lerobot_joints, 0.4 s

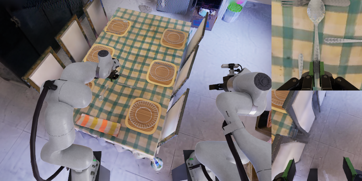R joints -2 -63 -8 -160 -5 125 -7, 349 -440 400, 48 0 -88, 3 -100 2, 88. L joints -10 27 -4 -112 2 144 2, 624 232 96, 9 -3 -100, -28 -96 0, 11. Camera -150 35 1225, 51 0 -86, -1 -100 -1
{"right_j1.pos": -2.2, "right_j2.pos": -62.9, "right_j3.pos": -7.8, "right_j4.pos": -160.3, "right_j5.pos": -4.6, "right_j6.pos": 125.3, "right_j7.pos": -6.9, "right_grip.pos": 100, "left_j1.pos": -9.9, "left_j2.pos": 27.1, "left_j3.pos": -3.6, "left_j4.pos": -112.3, "left_j5.pos": 1.9, "left_j6.pos": 144.3, "left_j7.pos": 2.3, "left_grip.pos": 13}

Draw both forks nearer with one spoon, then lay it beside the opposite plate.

{"right_j1.pos": -2.2, "right_j2.pos": -62.9, "right_j3.pos": -7.8, "right_j4.pos": -160.3, "right_j5.pos": -4.6, "right_j6.pos": 125.3, "right_j7.pos": -6.9, "right_grip.pos": 100, "left_j1.pos": -9.5, "left_j2.pos": 24.8, "left_j3.pos": -3.5, "left_j4.pos": -110.1, "left_j5.pos": 1.4, "left_j6.pos": 139.4, "left_j7.pos": 2.1, "left_grip.pos": 0}
